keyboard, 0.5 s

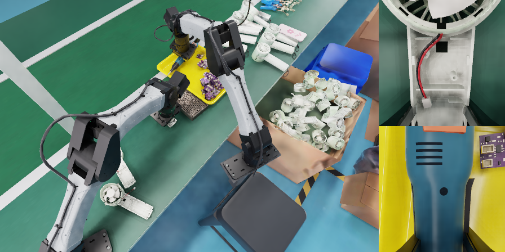R -28 668 756, 3 94 34, 84 16 -52, 31. L -98 686 435, -14 95 29, 66 -13 74, 39. Camera 698, -1 87 50, 100 1 0

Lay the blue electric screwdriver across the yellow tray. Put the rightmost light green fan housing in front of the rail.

R> a1 z27 L> d1 r1 z22
